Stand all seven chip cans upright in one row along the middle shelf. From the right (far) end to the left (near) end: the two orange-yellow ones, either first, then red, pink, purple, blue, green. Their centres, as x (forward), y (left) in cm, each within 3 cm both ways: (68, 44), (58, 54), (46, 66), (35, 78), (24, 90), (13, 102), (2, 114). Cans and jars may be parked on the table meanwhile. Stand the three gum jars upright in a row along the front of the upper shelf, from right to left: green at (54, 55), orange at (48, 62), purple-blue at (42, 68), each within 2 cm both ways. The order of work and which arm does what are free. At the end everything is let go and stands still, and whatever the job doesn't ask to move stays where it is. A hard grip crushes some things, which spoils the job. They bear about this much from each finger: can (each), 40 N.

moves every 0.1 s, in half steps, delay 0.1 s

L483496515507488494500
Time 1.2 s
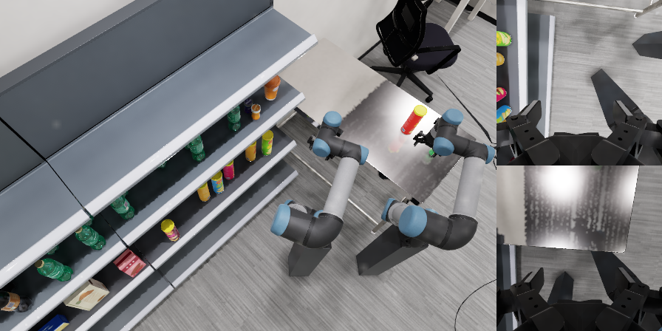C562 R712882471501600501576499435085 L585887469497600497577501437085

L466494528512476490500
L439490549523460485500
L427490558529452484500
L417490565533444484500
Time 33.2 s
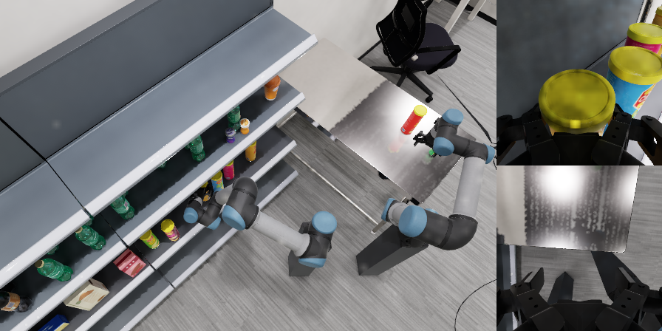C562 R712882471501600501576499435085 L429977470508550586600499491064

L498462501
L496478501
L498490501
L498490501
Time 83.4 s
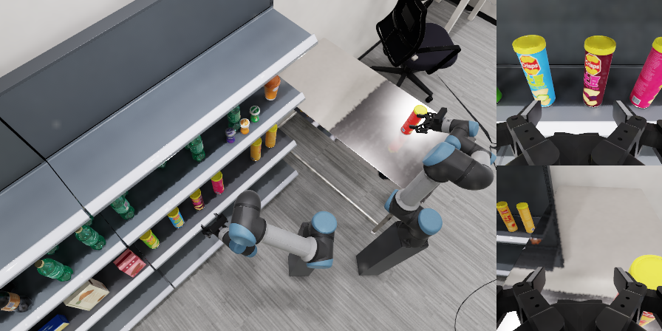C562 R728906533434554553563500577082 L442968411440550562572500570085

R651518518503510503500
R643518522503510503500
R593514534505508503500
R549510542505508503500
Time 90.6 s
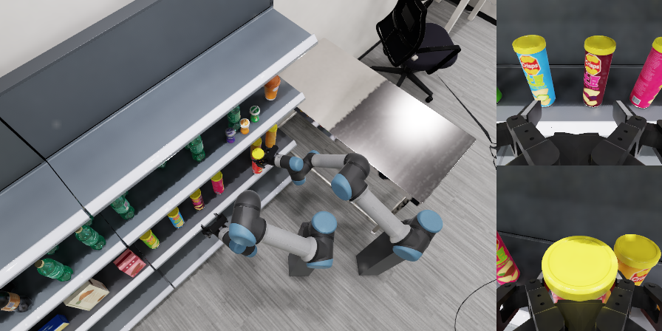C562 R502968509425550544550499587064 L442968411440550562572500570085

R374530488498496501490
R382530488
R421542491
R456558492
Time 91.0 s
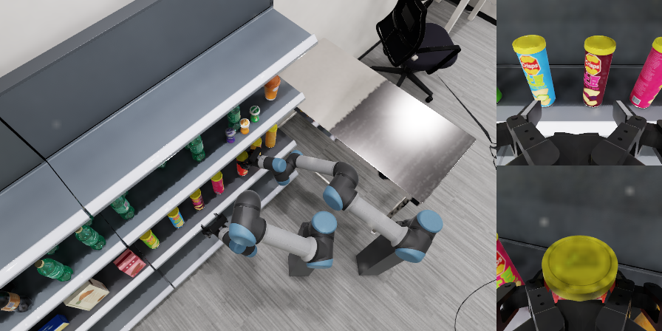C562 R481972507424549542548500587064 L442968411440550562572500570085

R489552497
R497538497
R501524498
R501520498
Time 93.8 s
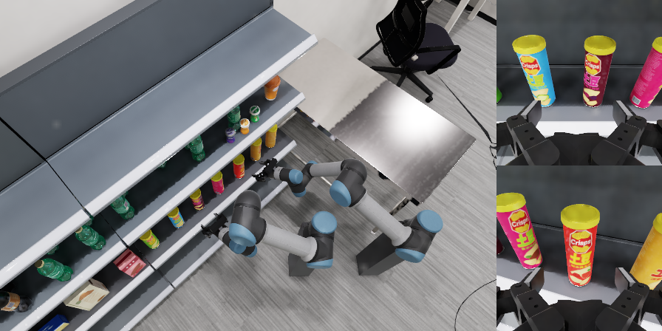C562 R513972488424551541548500588085 L442968411440550562572500570085

R584462459
R545474481
R519484495
R497490505
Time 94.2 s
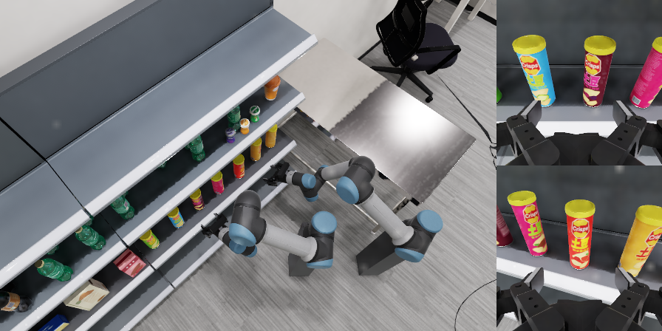C562 R523968482424551541548500588085 L442968411440550562572500570085

R499492504
R499492504
R499492504
R499492502
R499494502
R498496501
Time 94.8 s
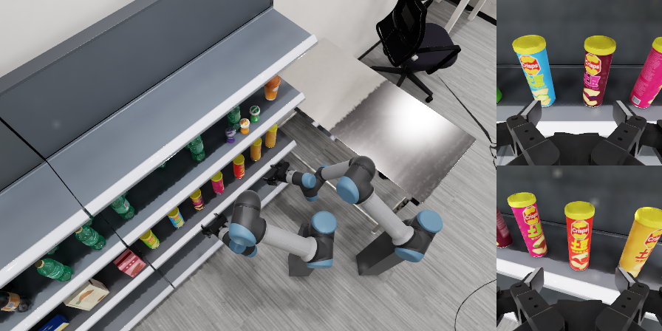C562 R523967483424550541548500588085 L442968411440550562572500570085

hold
hold
hold
hold
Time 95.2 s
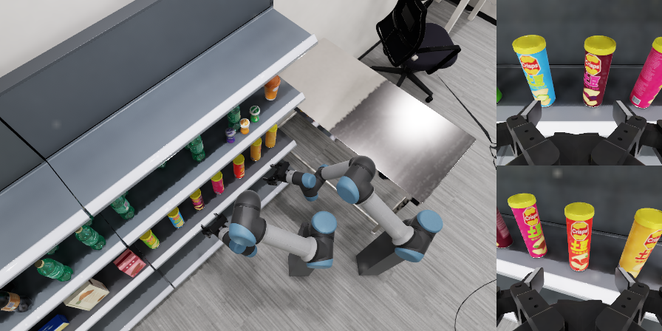C562 R523967483424550541548500588085 L442968411440550562572500570085

hold
hold
hold
hold
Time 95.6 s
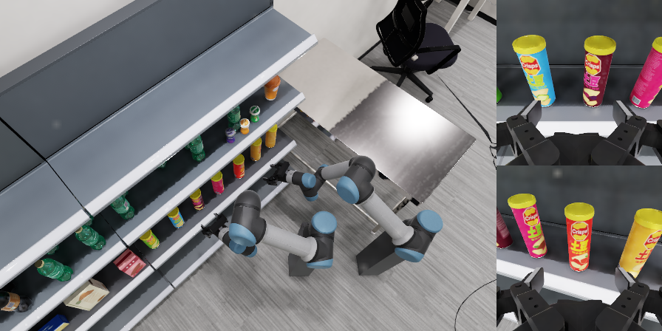C562 R523967483424550542548500588085 L442968411440550562572500570085

hold
hold
hold
hold
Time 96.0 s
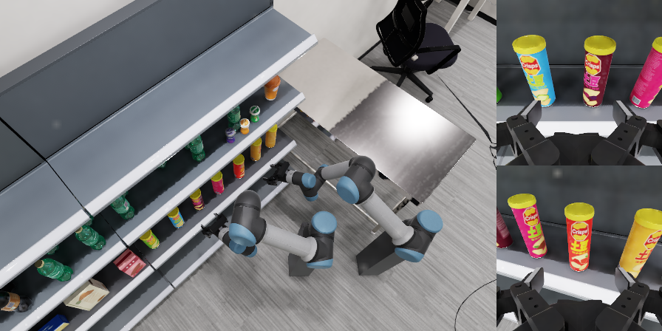C562 R523967483424550542548500588085 L442968411440550562572500570085

done
